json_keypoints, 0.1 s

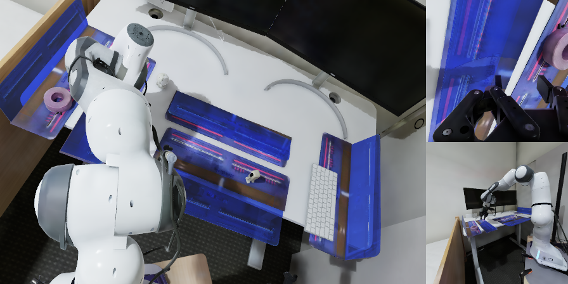R 633 17 94, 19 28 -94, 8 95 30, 53. Camera -10 -4 994, 42 -31 -85, -14 -95 28
{"arm": {"points": [610.0, -16.5, 206.6, 629.7, -18.0, 82.8, 635.3, 51.6, 104.3]}}

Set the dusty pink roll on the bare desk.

{"arm": {"points": [608.7, 67.5, 208.9, 639.3, 46.9, 89.1, 630.2, 118.9, 96.6]}}
